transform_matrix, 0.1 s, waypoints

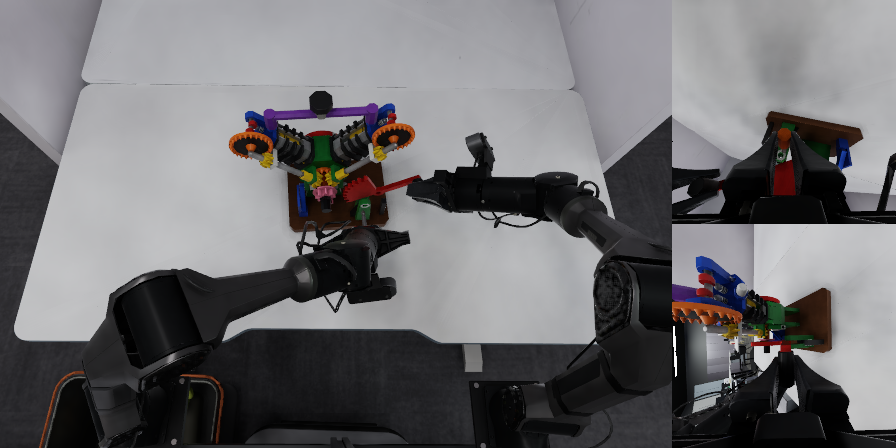R 358 -148 150, 27 82 -50, 6 -53 -85, 18. L 292 -60 88, 52 -17 -84, -8 97 -25, 15. Camera -1 3 849, 39 -1 -92, 1 -100 2
right matrix: 0.960 0.061 0.272 0.358 -0.200 -0.530 0.824 -0.148 0.194 -0.846 -0.497 0.150; gripper: 0.018
left matrix: -0.852 -0.084 0.517 0.292 -0.198 0.965 -0.170 -0.060 -0.484 -0.247 -0.839 0.088; gripper: 0.015

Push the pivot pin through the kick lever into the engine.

right matrix: 0.963 0.035 0.269 0.359 -0.210 -0.527 0.823 -0.147 0.171 -0.849 -0.500 0.144; gripper: 0.000
left matrix: -0.852 -0.090 0.516 0.293 -0.207 0.963 -0.174 -0.063 -0.482 -0.255 -0.838 0.092; gripper: 0.000
